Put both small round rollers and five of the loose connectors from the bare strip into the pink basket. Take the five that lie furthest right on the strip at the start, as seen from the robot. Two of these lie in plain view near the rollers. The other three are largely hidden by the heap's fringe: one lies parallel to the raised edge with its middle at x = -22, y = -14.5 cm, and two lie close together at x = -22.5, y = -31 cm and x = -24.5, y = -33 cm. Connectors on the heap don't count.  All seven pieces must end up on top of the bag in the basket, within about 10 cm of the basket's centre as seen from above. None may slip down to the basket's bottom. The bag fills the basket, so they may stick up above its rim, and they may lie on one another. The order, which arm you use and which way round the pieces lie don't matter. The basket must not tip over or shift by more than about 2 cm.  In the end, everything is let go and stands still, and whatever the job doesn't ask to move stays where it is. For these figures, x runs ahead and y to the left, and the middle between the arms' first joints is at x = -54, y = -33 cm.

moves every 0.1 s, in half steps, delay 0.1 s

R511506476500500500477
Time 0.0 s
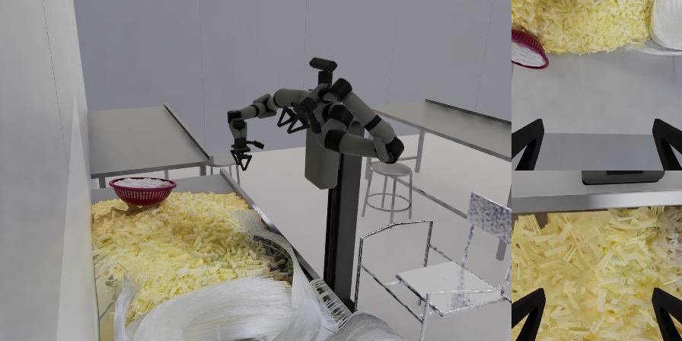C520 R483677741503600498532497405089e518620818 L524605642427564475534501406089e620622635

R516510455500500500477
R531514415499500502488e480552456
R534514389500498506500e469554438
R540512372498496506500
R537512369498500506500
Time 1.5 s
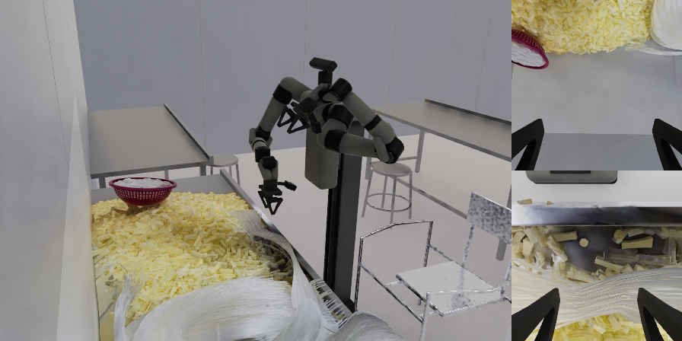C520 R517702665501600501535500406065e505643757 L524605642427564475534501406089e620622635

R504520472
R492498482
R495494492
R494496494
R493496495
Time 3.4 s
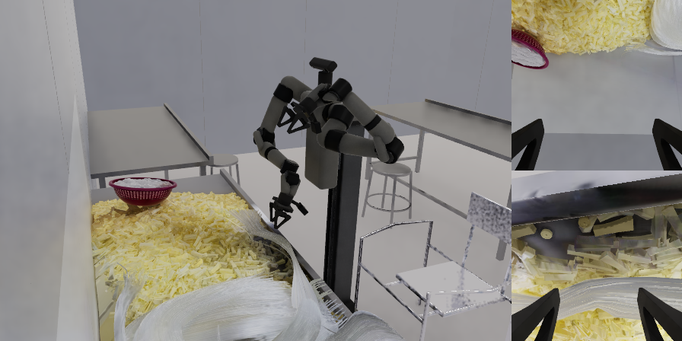C520 R520711656459591491520500402065e510643746 L524605642427564475534501406089e620622635

R489550494498506510500e516506474
R483546494
R491526497
R503514503
R510506502
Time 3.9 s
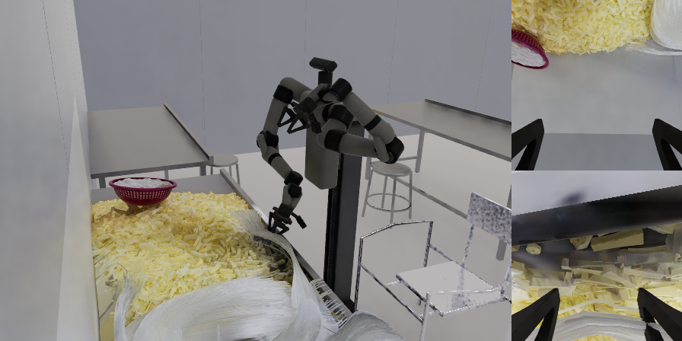C520 R515719656453588492517500401065e513644742 L524605642427564475534501406089e620622635

R510504502
R510504502
R508506501
R506504502
R504504501
R501502503
hold
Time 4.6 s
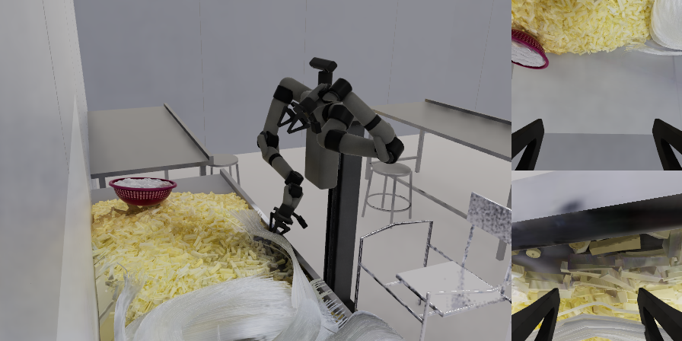C520 R516719655454588492517500401065e513645742 L524605642427564475534501406089e620622635

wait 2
R495518502
R490536503
R486542503
R487536500
R488526493
R488520491
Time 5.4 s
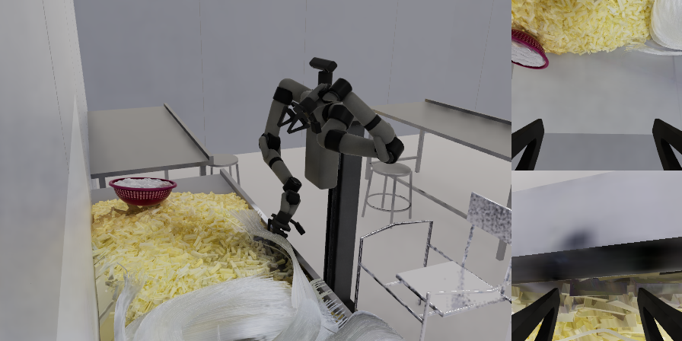C520 R514729657455589493517500401065e516647741 L524605642427564475534501406089e620622635

R488518493
R488518493
R493512495
R496504499
hold
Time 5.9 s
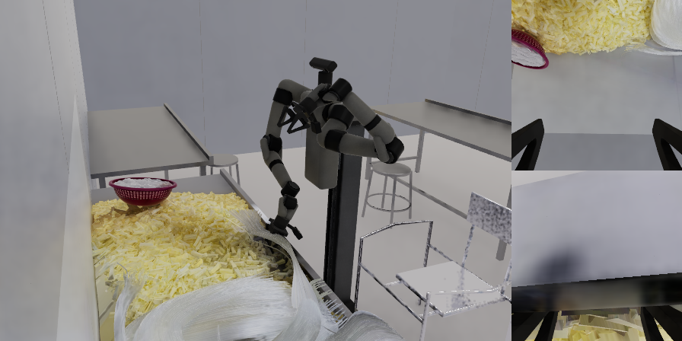C520 R512733656454589492517500401065e517648740 L524605642427564475534501406089e620622635

hold
R499498497502500501475
R499498497502500501475
R497500501499500502486
R497500501499500502492
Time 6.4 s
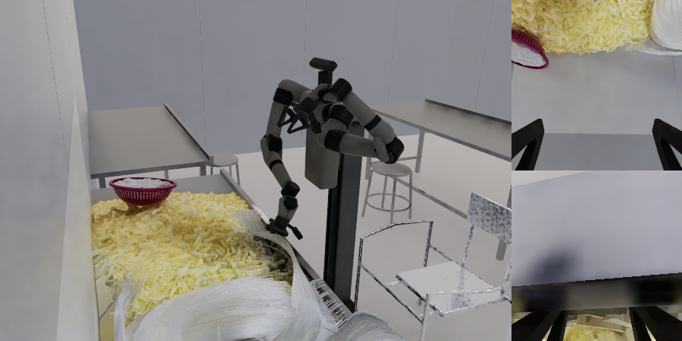C520 R512732655454589492517500402049e517648740 L524605642427564475534501406089e620622635

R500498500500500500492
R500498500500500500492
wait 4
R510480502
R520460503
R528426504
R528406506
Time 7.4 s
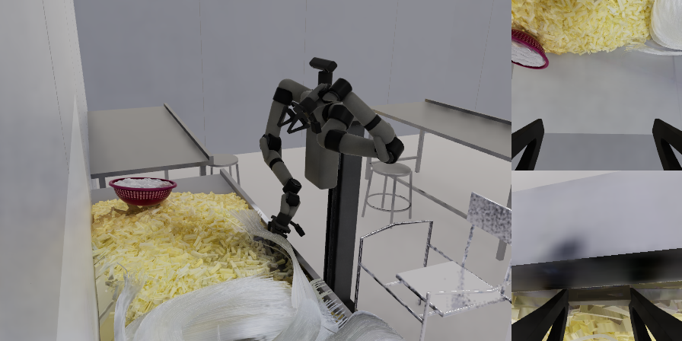C520 R515727656454589492518500402049e515647741 L524605642427564475534501406089e620622635

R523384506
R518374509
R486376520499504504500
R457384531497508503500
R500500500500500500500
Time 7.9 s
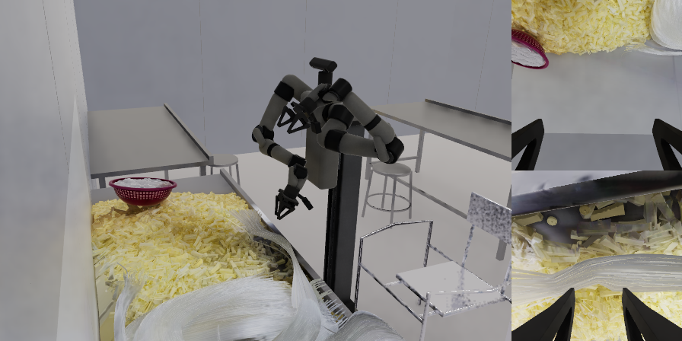C520 R520697658454588490518498402039e507638745 L524605642427564475534501406089e620622635

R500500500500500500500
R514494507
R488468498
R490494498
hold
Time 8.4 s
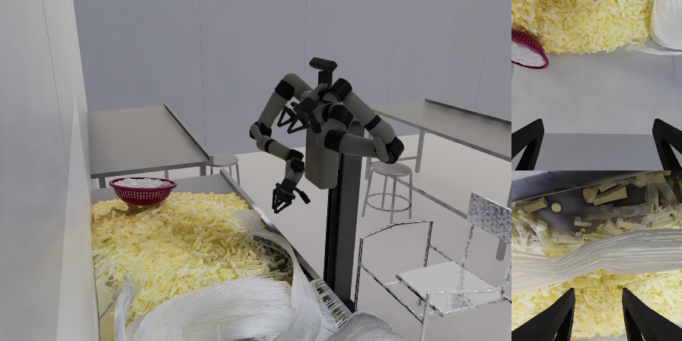C520 R518694658455589490516497401039e505636747 L524605642427564475534501406089e620622635

hold
R497508501504492499527
R494514500509484499527
R487524495514470497515e483462489
R480528491516464497500e478450484
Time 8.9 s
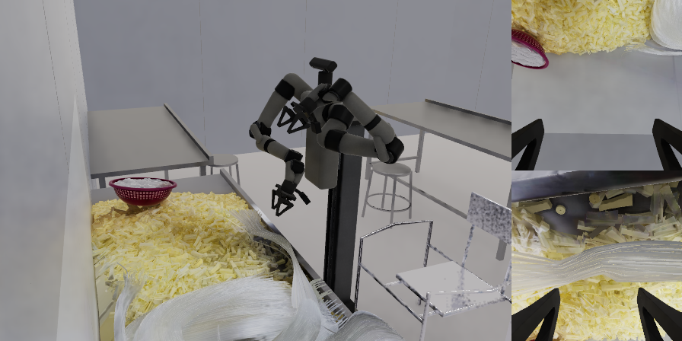C520 R519697659457590491525502403065e504634746 L524605642427564475534501406089e620622635

R474530489520458499500
R484532486521452495500
R484532486519452494500
R484532486519454494500
R488534487517462494500
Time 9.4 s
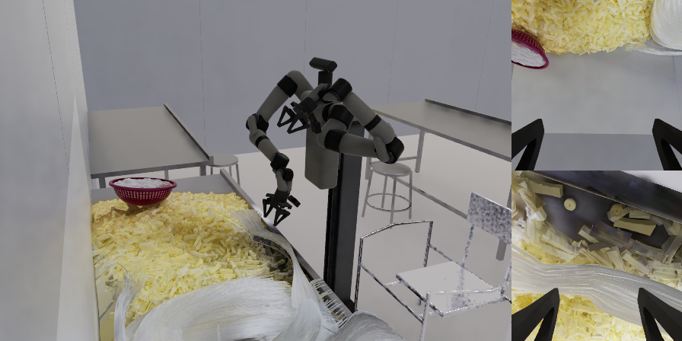C520 R513707659463593493561519423065e501626741 L524605642427564475534501406089e620622635

R488532485513470494500
R488538485505484498500
R486542486
R501528492
R511512498
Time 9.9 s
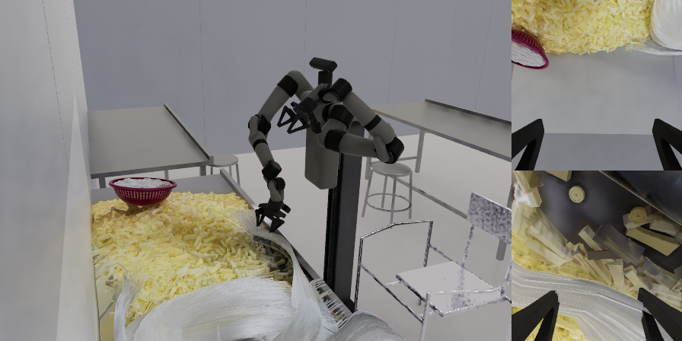C520 R508716657465594495572524435065e504625735 L524605642427564475534501406089e620622635

R511500493
R511500493
R511500493
R510500495
R508500496
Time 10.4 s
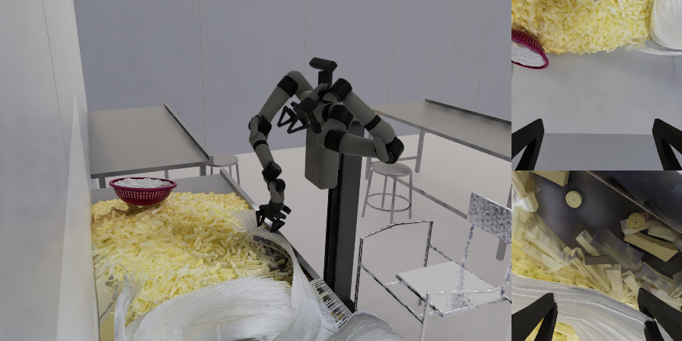C520 R509717657466594495573523435065e504626735 L524605642427564475534501406089e620622635

hold
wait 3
R500516500492490497500
R497532501487484495500
R494544511489482496500
R491546514489482496500
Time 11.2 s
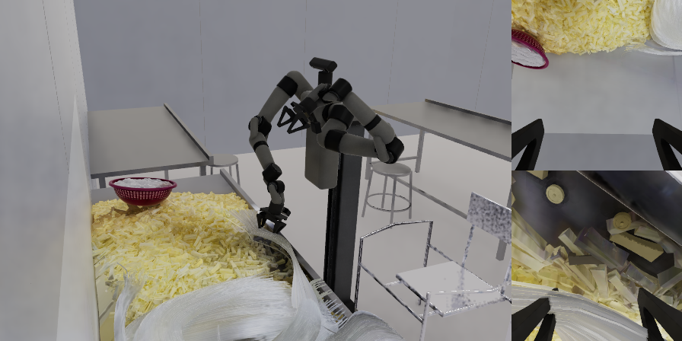C520 R510720655470594485579516441065e504626735 L524605642427564475534501406089e620622635

R488540509492490497500
R485534505
R488530498
R495528492
R500516494
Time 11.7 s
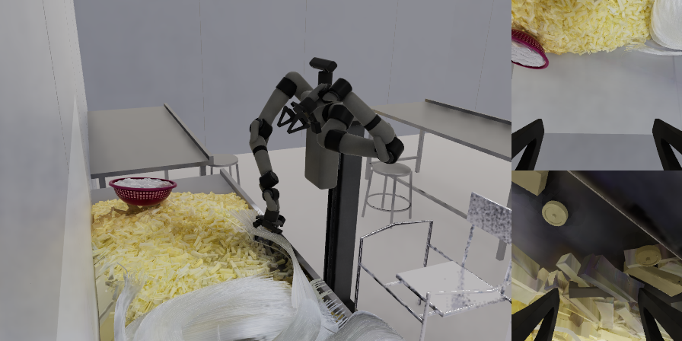C520 R507730655472594479583512445065e505630736 L524605642427564475534501406089e620622635

R500508500
hold
R497502503
R497502503
R497502503
R497502503
R497502503
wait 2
R498500499500500500474
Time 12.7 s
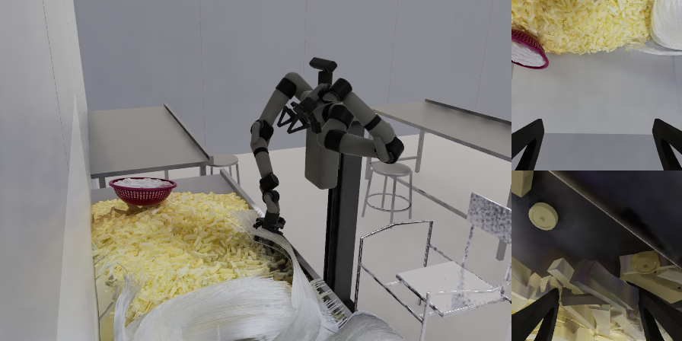C520 R507731655473594479583512445065e506630735 L524605642427564475534501406089e620622635

R500500500500500500474
R500498500500500500486
R500498500500500500491
R501498498500500500491
R500498500500500500491
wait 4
R507476505
R514454509
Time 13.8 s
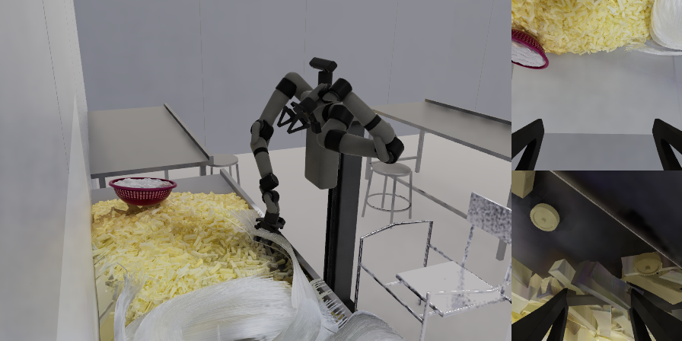C520 R508730655473594479583512445049e506629736 L524605642427564475534501406089e620622635

R514422514
R512404519
R508382520
R504370518
R465380532494516504490e467446567
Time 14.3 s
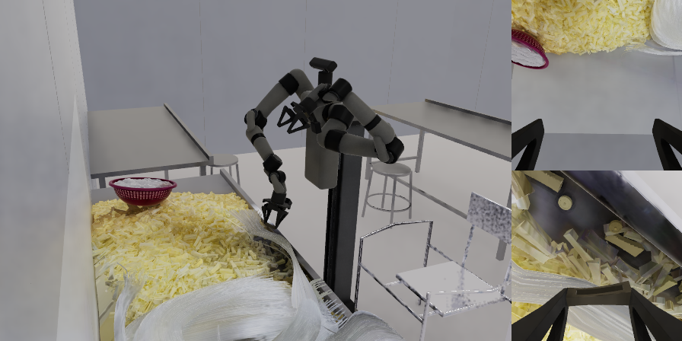C520 R515707659474594479584511447049e499619744 L524605642427564475534501406089e620622635

R429396544490530505490e472456588
R386438563488542504490
R368462565485546505490
R365470561483546505490
R371468555482544502490
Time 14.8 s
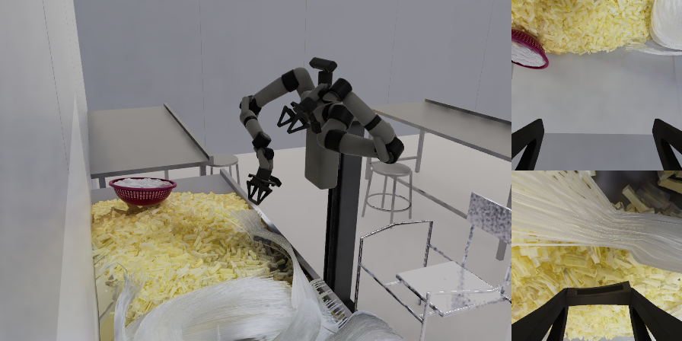C520 R491687672465591478562505422049e493609766 L524605642427564475534501406089e620622635

R372466553482544502490
R373468556482544502490e508496565
R375468557482544502490e509502558
R380474556480546501490
R381480559481544499490
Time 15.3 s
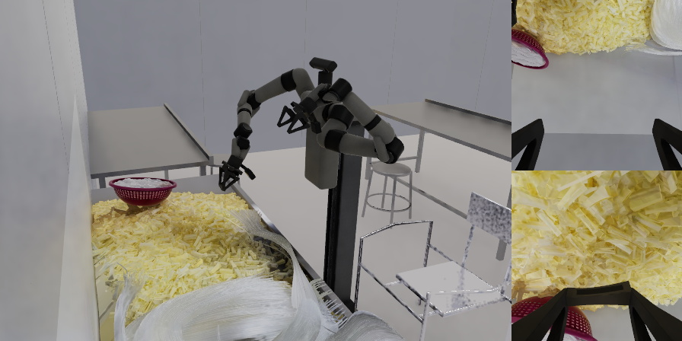C520 R462678684454586479532494405049e494606780 L524605642427564475534501406089e620622635

R376480559481544499490
R371476562482546502490
R378476560483544500490
R380478556481544499490
R377476557480546501490
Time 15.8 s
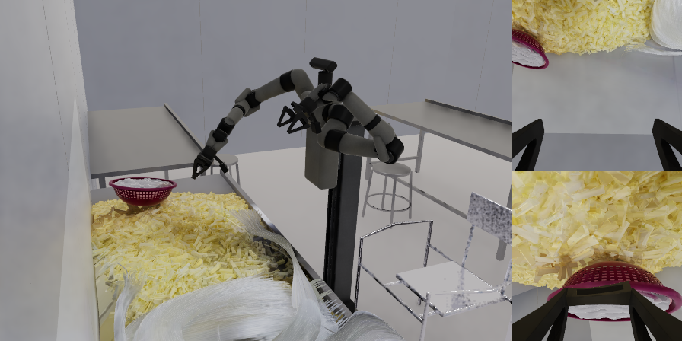C520 R431670697446583485495479402049e495606784 L524605642427564475534501406089e620622635

R378480554480544501490
R384484545481542499490e488532468
R392496527485530499490e487534448
R406514513492520499490
R433528492497506497490
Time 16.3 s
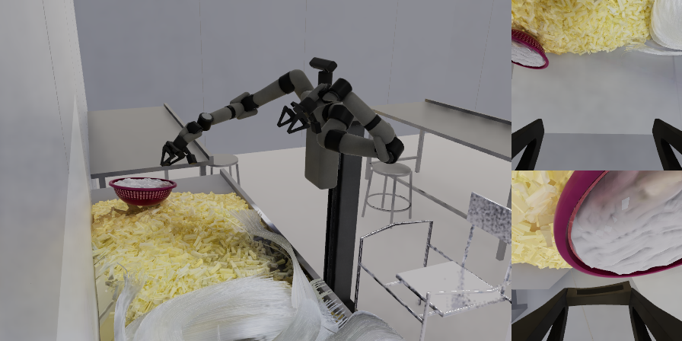C520 R398664711440580494462465414049e492609778 L524605642427564475534501406089e620622635

R449524477
R474508478
R494492483
R500492489
R499496496
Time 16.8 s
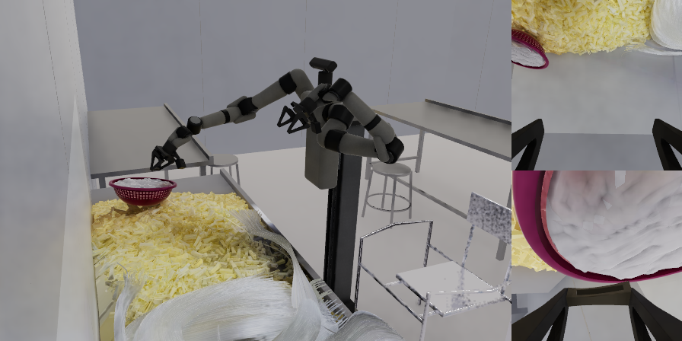C520 R389668709441581495460465415049e490611764 L524605642427564475534501406089e620622635

hold
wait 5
R495510490498500493490
R490520479499500485490
R497526480500500487490
R511530474501498492490
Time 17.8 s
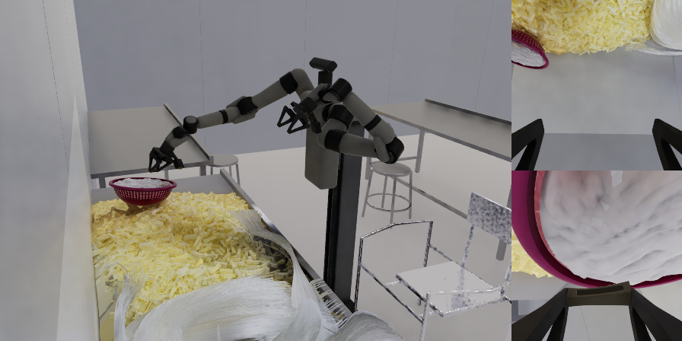C520 R387670709446584494458467416049e490609757 L524605642427564475534501406089e620622635

R514536484500498494490
R515542501503500492490
R513538511502500494490
R507524509
R502510505
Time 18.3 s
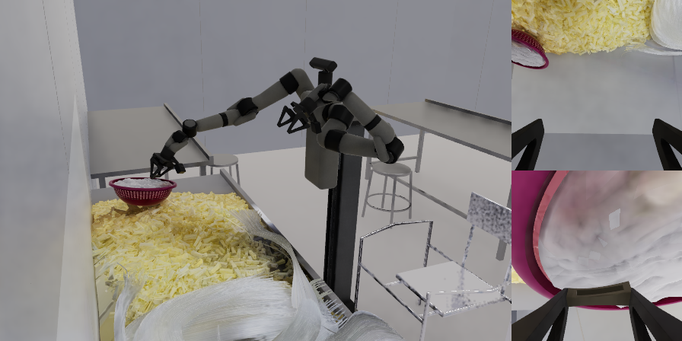C520 R390676705450586493459469414049e490610752 L524605642427564475534501406089e620622635

R498504506
R500506506
R501506504
R499504504
R499504504
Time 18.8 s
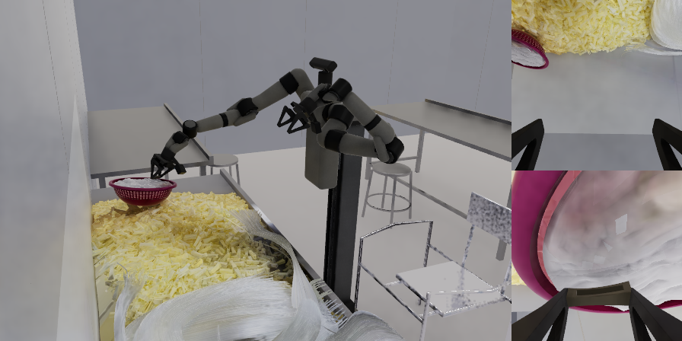C520 R390676706450586493458469415049e490610752 L524605642427564475534501406089e620622635

hold
R502504501
R502504501
hold
hold
hold
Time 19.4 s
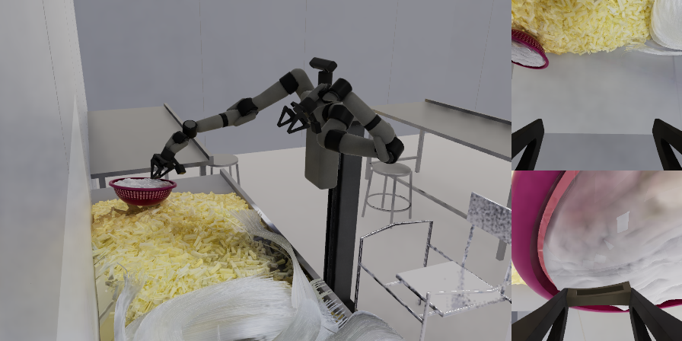C520 R390676706450586493458469415049e490610752 L524605642427564475534501406089e620622635

hold
hold
R500500500500500500518
R500500500501500498518
R500498500500500500513
hold
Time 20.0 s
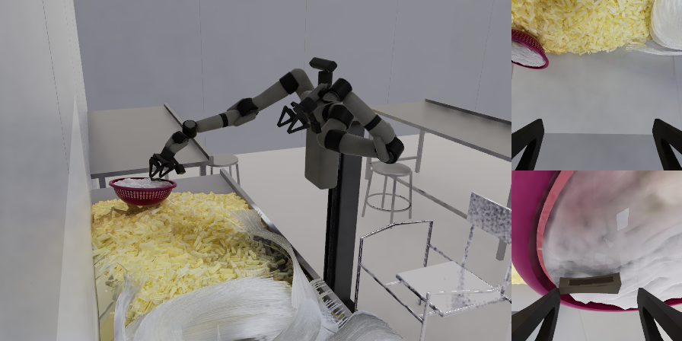C520 R390677706450586493458469415065e490610752 L524605642427564475534501406089e620622635

hold
R496492501
R492482497
R489470496501500504500
R489466494501500504500
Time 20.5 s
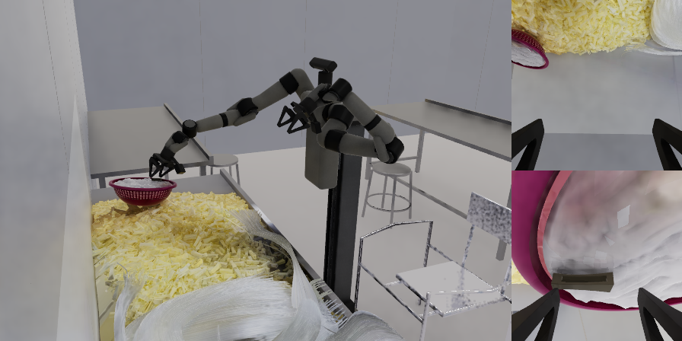C520 R389675706449586493458468415065e490610752 L524605642427564475534501406089e620622635

R491468490499500504500
R492478497
R497488497
hold
hold
